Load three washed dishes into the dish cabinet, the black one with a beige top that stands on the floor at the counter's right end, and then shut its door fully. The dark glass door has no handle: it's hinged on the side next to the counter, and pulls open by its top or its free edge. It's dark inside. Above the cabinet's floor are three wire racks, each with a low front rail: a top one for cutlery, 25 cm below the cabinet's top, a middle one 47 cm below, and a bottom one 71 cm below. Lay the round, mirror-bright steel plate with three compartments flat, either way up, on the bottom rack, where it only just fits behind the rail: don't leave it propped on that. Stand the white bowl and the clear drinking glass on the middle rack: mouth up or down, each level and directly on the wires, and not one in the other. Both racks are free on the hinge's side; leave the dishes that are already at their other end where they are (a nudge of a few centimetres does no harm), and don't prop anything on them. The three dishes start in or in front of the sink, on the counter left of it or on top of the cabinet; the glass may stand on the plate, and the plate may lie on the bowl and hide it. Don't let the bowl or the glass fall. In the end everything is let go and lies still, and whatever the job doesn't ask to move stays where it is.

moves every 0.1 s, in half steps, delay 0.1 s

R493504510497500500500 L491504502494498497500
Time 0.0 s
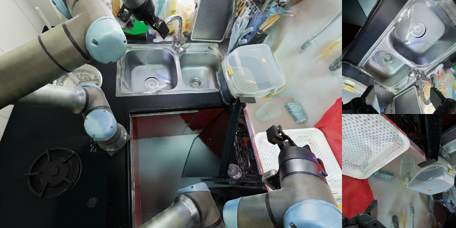C566 R605609283555555563424500566088 L499609382534587535427500569088

R485508519494500497500 L486510505489494497500
R464520544486500494500 L463524513474486489492
R451526562482502489500 L448534518462480486492
R431538585475502488500 L424550527451468482483
R428540590472502488500 L415560529448460485490
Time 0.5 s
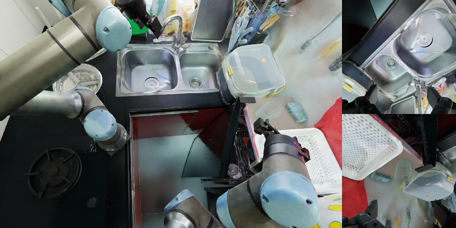C566 R597614293559558557425511566088 L490615384538590520421520557080

R437548585465502491500 L407572529449450498481
R452554574462502494500 L407576526453446511489
R472560555457502501491 L413578523461446528479
R482562546456502502491 L413578523466446537488
R497566532450504508484 L417576519471450545479
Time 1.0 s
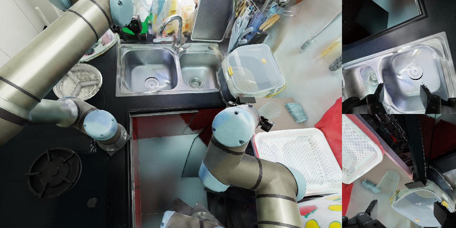C566 R587625308561569538427531561083 L471630390527596502405526516056

R502574528446504509492 L419576518472452550489
R510578523443504512485 L422574515476456554480
R513580520441504513492 L423574514478458556489
R516576518446504512485 L426572511481462559484
R516572515450504511492 L427572510480464561493
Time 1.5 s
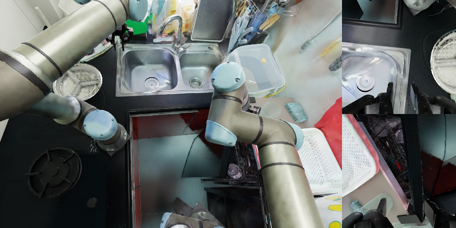C566 R589644314555584499425550543063 L451649393484597483405480475029

R515570513461504508489 L430572507484468566495
R516570512467504509500 L432572506487472569500
R515564508480502505500 L439568502490480566500
R515556505491500502500 L443564498493486563500
R510540502 L452556492496492552500
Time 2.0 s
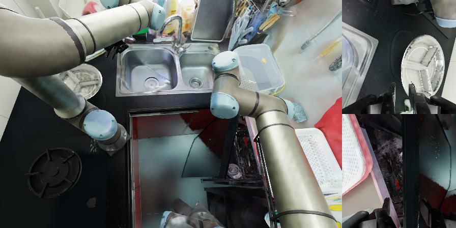C566 R592658316550584479423554532052 L436665394443575467435434463024

R508528500 L459548491500498544500
R503514500 L472536490500500527500
R503506500 L480526494501502518500
L492512497501500507500
L497506500
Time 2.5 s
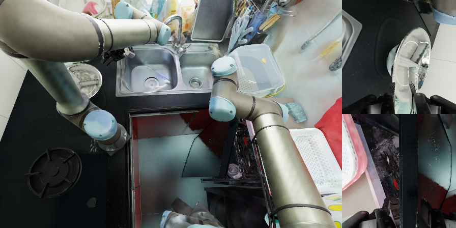C566 R593662316550584479423554533052 L429673392428561466452421462024

hold
hold
R503510500 L496508498
R504520499 L492516497
R507540496 L479534489
R507552496 L471546486
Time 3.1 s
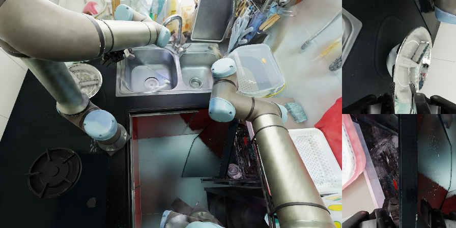C566 R594665316550584479423554533052 L428675391428561466451421462024

R506550497 L464548484
R501540499 L465542486
R490522504499506499500 L467534484
R478514509499512499500 L468532486
R465502518500524500500 L472526488
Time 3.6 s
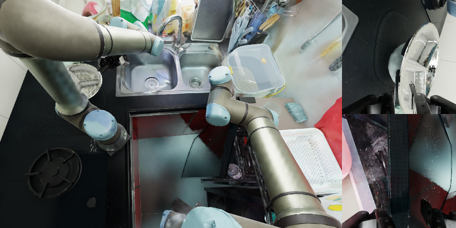C566 R593673316550583477424555535052 L420685388428561466451421462024

R459502524501532501500 L475524490
R455502531501540501500 L482516492
R460502531500542500500 L486512494
R463502534500542500500 L492506497
R465502535500542500500 L494506497
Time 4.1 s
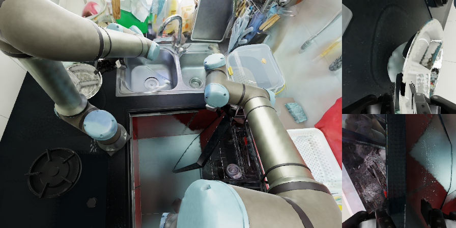C566 R585673322541584464437555556052 L416688386428561466452421462024

R466502540500542500500 L497502500500500500476
R469500540500544500500 L497502500500500500476
R471500543501544501500 L499500501500500500476
R474500543501544501500 L500500500500500500488
R480502546500542500500 L500500500499500501488
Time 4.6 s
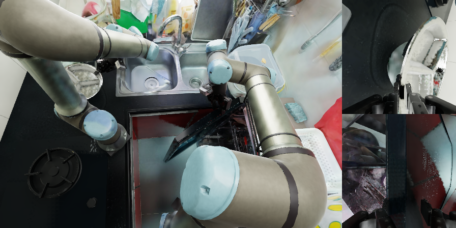C566 R578673331526584453460554574052 L416689386428561466451421462012

R482502546500542500500 L500500500500500500488
R487502545500540500500
R488502543500540500500
R493502536500534500500 L500490500
R496502534500530500500 L500480500
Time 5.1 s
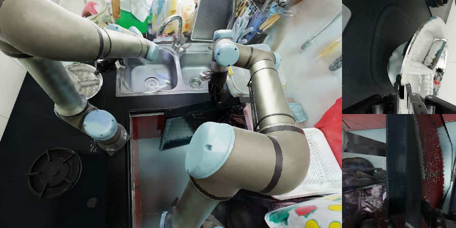C566 R575673340512584447482555582052 L416689386428561466452421462012

R496500525500522500500 L501450501
R499500523500520500500 L501430501
R499500514500514500500 L501416501
R501502510500510500500 L500418500
R498502504 L500438503
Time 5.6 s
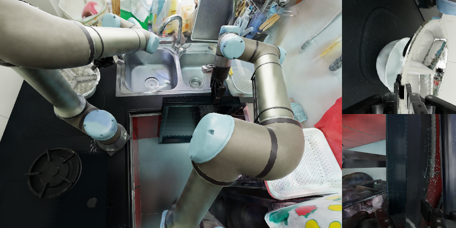C566 R575673345503584446496555584052 L416674385428561466452421462012

L500456503
L501482501
L500490500
hold
hold
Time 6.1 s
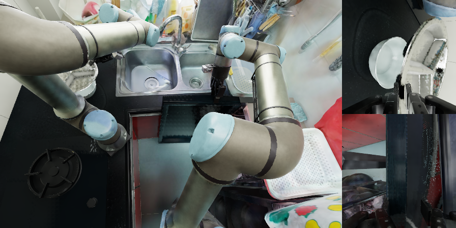C566 R574673346502584445497555584052 L416669386428561466451421462012

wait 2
R500486500 L504486499497504497490
R501472499 L511472498496508496490
R502434496500498500500 L527436494495520488490
R502404493 L540412490494528484490
R507384478513490491500 L562392481488544475490
R509386462525484483500 L577392478486554472490
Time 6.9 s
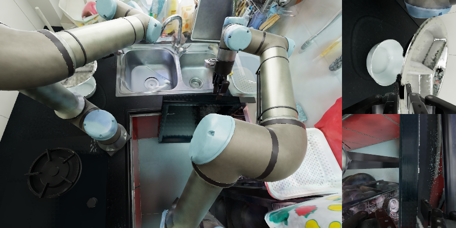C566 R575659345504584446496554584052 L422654384429566475439425475012

R511394447538476473500 L595404470484566471490
R512402442541476471500 L602418466487570474490
R512410440544472468500 L609438459487572477490
R512412440545470467500 L611446458488572481490
R512420440544464465500 L612460454491574484490
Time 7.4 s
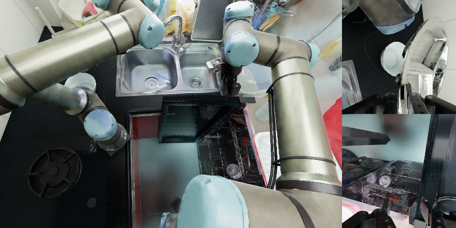C566 R577637332532592479486526596052 L445637376438578503424439522012

R514424438541462465500 L614466452493576487490
R515434437540456463500 L615476448496576490490
R515440437538452462500 L617482447499576493490
R514444433537446458500 L617490441503576494490
R514444430537444455500 L619496437504578496490
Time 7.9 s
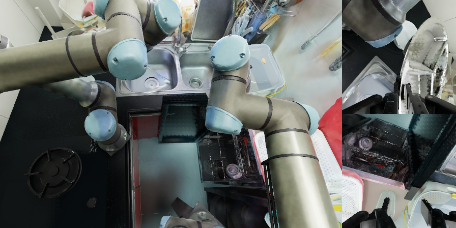C566 R580623319557578524457504590052 L472631364456583534446445564012

R517442430533446459500 L619502426507578496490
R520440433528454463500 L619508420507576496490
R532410422515464470519 L618514410510576493490
R542382407507472469519 L619518405512574495490
R539356388499478466532 L613524396514576492490
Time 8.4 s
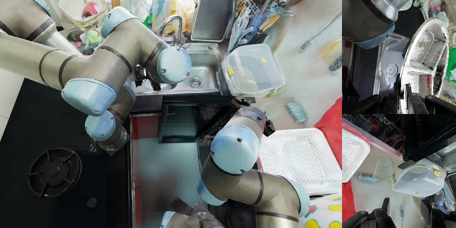C566 R586605301561554558429505570065 L499633345488581558490441580012

R525358382499480460520 L611528393516574494490
R502372384497484459517 L605536387517576495490
R490388392497486459505 L603538384519574497490
R483424423496492469500 L594546381521574497490
R488448446497494479500 L591548381523572495490
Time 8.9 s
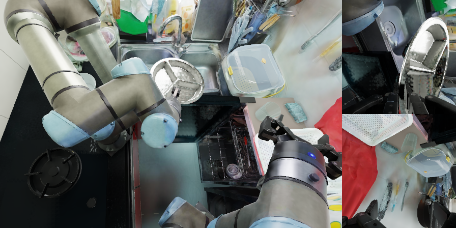C566 R587577277567535566425529560087 L522641320528572564531430564012

R492480477498498491500 L584560379523572495490
R498490489 L582568379524570497490
L571582386520564501490
L564590395517558504490
L550598416508544506490
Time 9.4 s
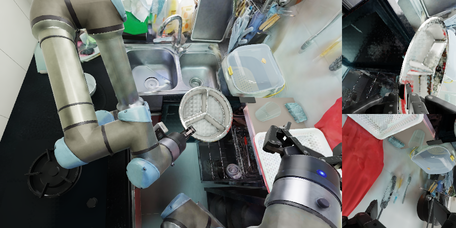C566 R586575275567534566426532559087 L540657293560562551556422529012

L541602430502536509490
L530602450495524510490
L526602463492520512490
L521604478488512514490
L518606484488510516490
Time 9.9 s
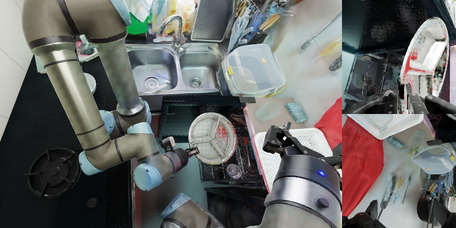C566 R586575275567534566426532559087 L548681281564568535567428518012

L514610492487508518490
L513612496485508519490
L513620505484508521490
L511626509485510522490
L511638515486512523490
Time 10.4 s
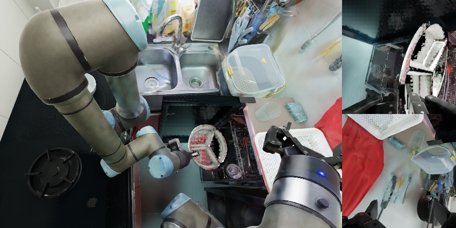C566 R586575275567534566426532559087 L551707281555581522578441521012

L511644517485512525490
L515652522483514523490
L516654523484516521490
L517656528485518516490
L520656528487516512490
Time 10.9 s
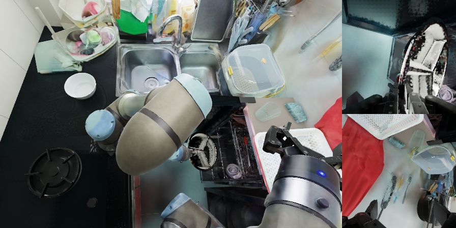C566 R586575275567534566426532559087 L554741285542591505589458518012

L528656531487516507490
L534656531487514501490
L543654532490512493490
L548652532493508487490
L558648528497502479490
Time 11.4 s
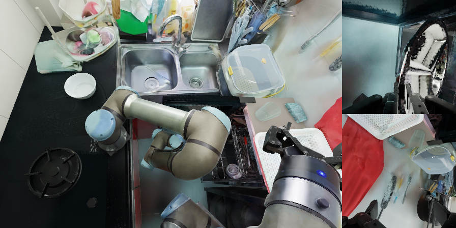C566 R586575275567534566426532559087 L562776292543590493590458512012

L564644528498498474490
L570632523501492472490
L573620520501488472490
L563594513502486476490
L553576508502486479490
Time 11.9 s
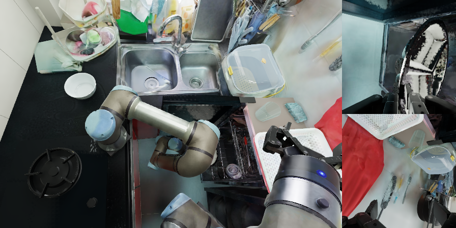C566 R586575275567534566426532559087 L578805297561579496579440517012

L535548506502490487490
L525534504500494492490
L510514502
L503508503
hold
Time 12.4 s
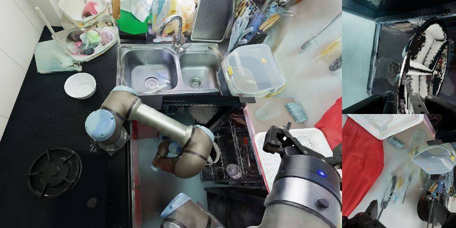C566 R586575275567534566426532559087 L584811297566575500574435520012

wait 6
L507504499501498499490
L511506498501496499490
L527518494502492496490
L539524492502488496490
L557534488503484494490
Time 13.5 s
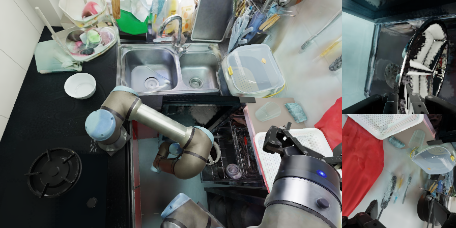C566 R586575275567534566426532559087 L586813297567574503572434522012

L563536488503482494490
L568536489503482494490
L567532490503480494490
L568528489502480496490
L571526489502480496490
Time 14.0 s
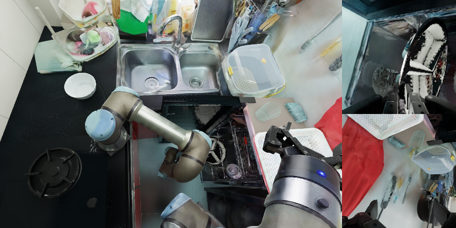C566 R586575275567534566426532559087 L603822295569571516564430531012

L570520490500480497490
L568518492501480499490
L564514493500482500490
L563514491500484500490
L557512494500486500490
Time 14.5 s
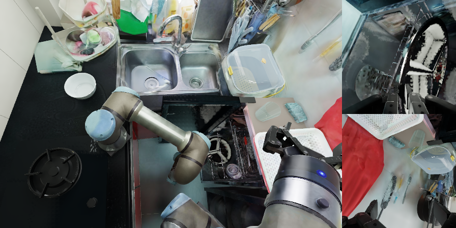C566 R586575275567534566426532559087 L618825293567570526558429540012

L554514497501486499490
L550514498500488500490
L548514496500488500490
L538516497499490501490
L530520497499490501490
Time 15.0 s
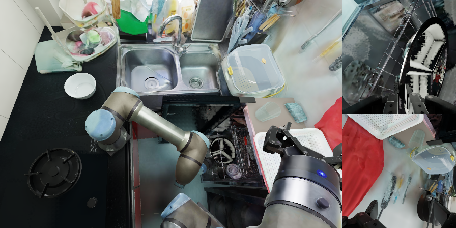C566 R586575275567534566426532559087 L629828292564569532554429545012

L517524498499492501490
L511524498499494501490
L504520499
L503516497
L500512500
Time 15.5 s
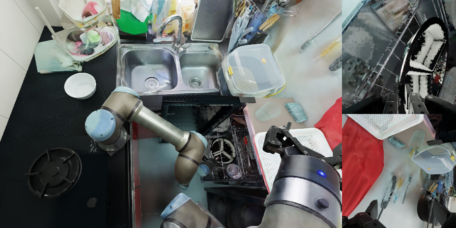C566 R586575275567534566426532559087 L632833292562570535552430548012

L500508500
L499504499500500503516
L499502499499500501516
L500500500499500501516
L504496499499500499509
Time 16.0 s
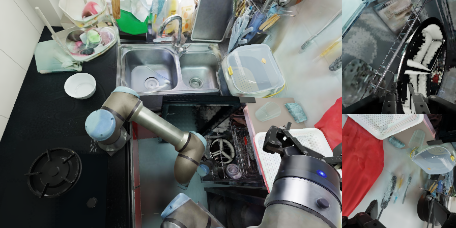C566 R586575275567534566426532559087 L632834292562571534553430549028

hold
L503498497
hold
hold
hold
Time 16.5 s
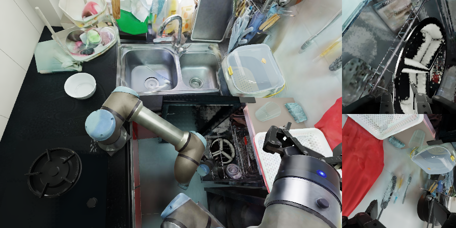C566 R586575275567534566426532559087 L632834292562571534553430549028

hold
hold
hold
hold
hold
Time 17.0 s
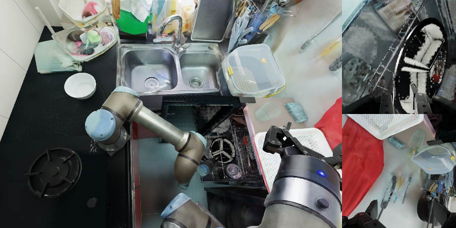C566 R586575275567534566426532559087 L632834292562571534553430548028

hold
L497496497
L494494497
L489484494
L486478491
L479470486
L475468485
L459456494500512500500
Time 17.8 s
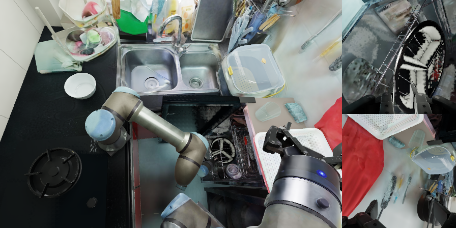C566 R586575275567534566426532559087 L629831290562571534553430548028

L443448503500522500500
L424438515500536500500
L416434520500538500500
L414428522498538504500
L417426519497534508500
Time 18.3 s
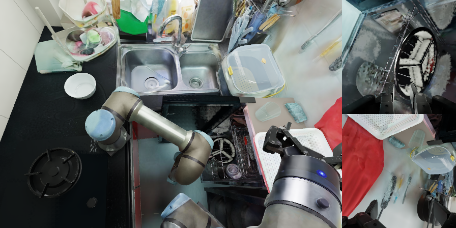C566 R586575275567534566426532559087 L613818292567571521562431536028

L421404518493524522507
L420384516493516536507
L434358511494502544512
L446350509494496541506
L463342507492486529511
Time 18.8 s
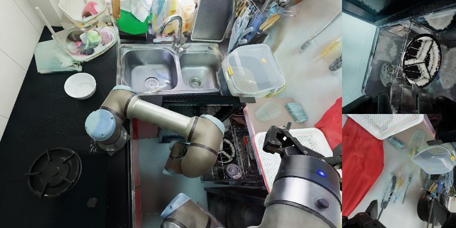C566 R586575275567534566426532559087 L595790295548587508582452529040

L468340510491484519507
L480338510488480508512
L487338512487478501507
L495338515483476491513
L499338517484474485507
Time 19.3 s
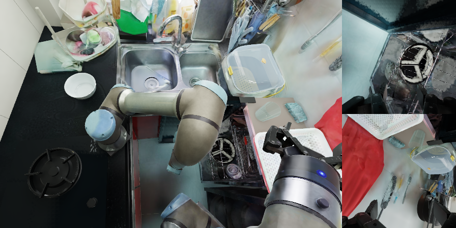C566 R586575275567534566426532559087 L590753298541591507580461546052

L503338519481474479514
L505336517480474478507
L505336520478474476514
L506336521477472475507
L508338523476472473514
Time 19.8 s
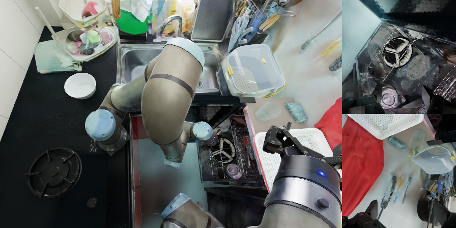C566 R586575275567534566426532559087 L591716302555583502561458567072

L507338526474472469507
L507338526472474469514
L507338529469474469508
L509338533464474470508
L510340537463474469500
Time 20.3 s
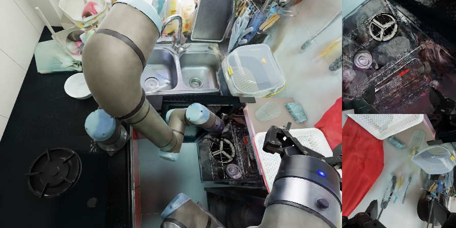C566 R586575275567534566426532559087 L593679308573568499535464587087

L515342543459474467500
L521342546456476467500
L535360552456478470500
L546376553459478473500
L560424548468482480500
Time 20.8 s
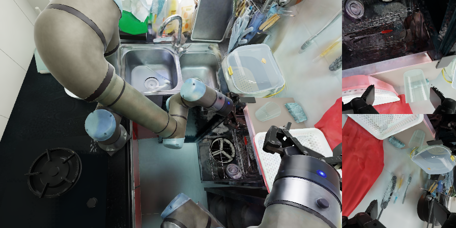C566 R586575275567534566426532559087 L599646318588547495511490599087

L565462538478486488500
L553494528489492494500
L536498519494494497500
L515502508
L507502505
